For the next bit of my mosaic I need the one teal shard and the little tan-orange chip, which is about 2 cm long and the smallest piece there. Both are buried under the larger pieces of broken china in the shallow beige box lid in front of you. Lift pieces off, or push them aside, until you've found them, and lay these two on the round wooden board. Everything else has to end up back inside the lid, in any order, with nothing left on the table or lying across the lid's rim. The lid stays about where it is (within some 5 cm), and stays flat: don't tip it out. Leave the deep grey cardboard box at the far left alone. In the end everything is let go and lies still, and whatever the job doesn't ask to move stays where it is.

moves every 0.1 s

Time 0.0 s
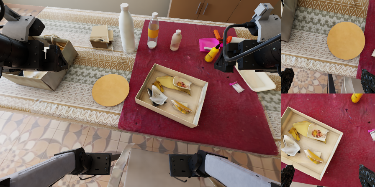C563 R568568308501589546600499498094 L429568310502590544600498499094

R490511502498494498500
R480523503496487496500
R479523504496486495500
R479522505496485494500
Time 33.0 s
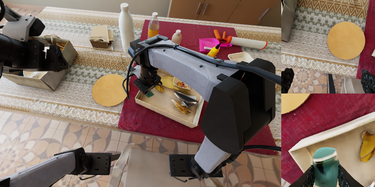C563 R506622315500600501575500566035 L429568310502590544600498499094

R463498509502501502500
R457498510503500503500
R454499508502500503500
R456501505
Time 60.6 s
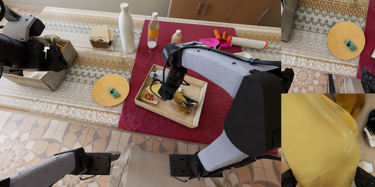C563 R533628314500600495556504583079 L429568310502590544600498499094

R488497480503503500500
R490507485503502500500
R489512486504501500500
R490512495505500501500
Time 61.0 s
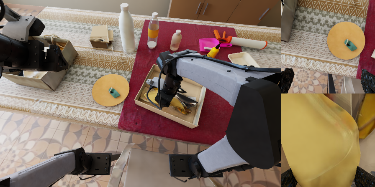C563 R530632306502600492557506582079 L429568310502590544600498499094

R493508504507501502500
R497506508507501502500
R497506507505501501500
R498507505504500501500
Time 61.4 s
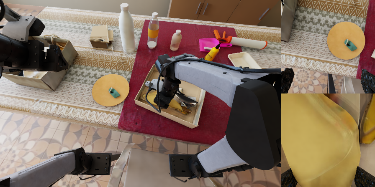C563 R529634307501600493557505582079 L429568310502590544600498499094

R499510504504500501500
R499512503503500500500
R499508502503500500500
R500505501
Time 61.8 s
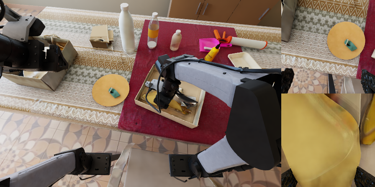C563 R529635307501600494557504582079 L429568310502590544600498499094

R500505502
R500506502
R500506502503500500514
R500506502503500500514
R500505502503500500509
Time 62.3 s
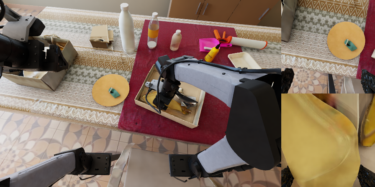C563 R529636307501600495557504582091 L429568310502590544600498499094

R500502502
R500502501
R500502501
R500502502
R500502502
R500502502
R500502501
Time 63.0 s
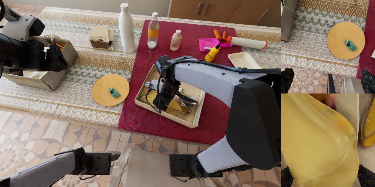C563 R529636307501600495557504582091 L429568310502590544600498499094

R500502502
hold
R500500502
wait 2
R500500502502500500494
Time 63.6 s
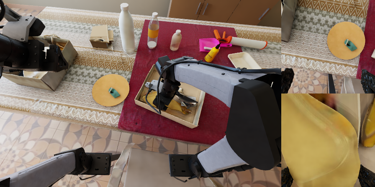C563 R529636307501600495557504582090 L429568310502590544600498499094

R500500502502500500494
R499499502502500500488
R499499502502500500488
R499499502502500500488
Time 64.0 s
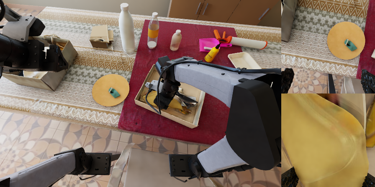C563 R529637307501600495557504582077 L429568310502590544600498499094

R499499502502500500488
R500499502502500500494
R499499502502500500494
R501481500501500499494
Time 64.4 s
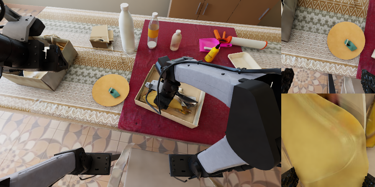C563 R529637307501600495557504582077 L429568310502590544600498499094

R502462497500500499504
R508457509499499499500
R513456521498498499500
R519469530499498499500
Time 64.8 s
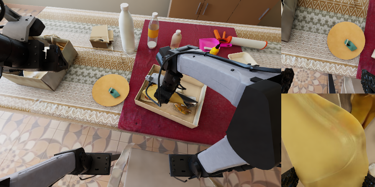C563 R530627313500600498557502582077 L429568310502590544600498499094

R525486532498498498500
R526500530497497498500
R519501520497496498500
R517500525500496499500
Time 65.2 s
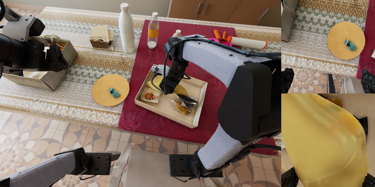C563 R536627323500600497558503582077 L429568310502590544600498499094

R516500531502497499500
R519502539503498500500
R517502531503499500500
R511514519
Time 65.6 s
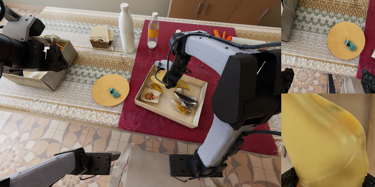C563 R540629332499600499558502581077 L429568310502590544600498499094

R505522510503498499500
R503528508503499499500
R503529504
R502525504
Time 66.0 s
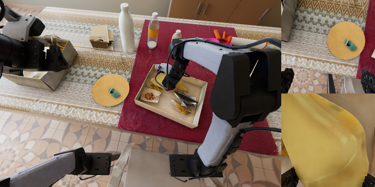C563 R541636332499600500558501581077 L429568310502590544600498499094

R502520504
R501517503501499499500
R502516502
R502516500
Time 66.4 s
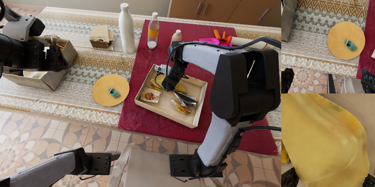C563 R541639333499600501558500581077 L429568310502590544600498499094

R503511498498500499500
R503505496
R503506496
R503506497
R503506498498500499516
R503506498498500499516
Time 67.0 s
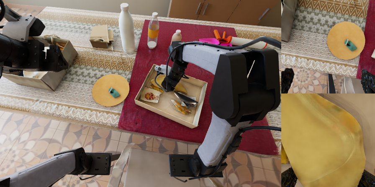C563 R541639333499600501558500581086 L429568310502590544600498499094

R503506498498500499511
R503506497
R503506497
R502505498
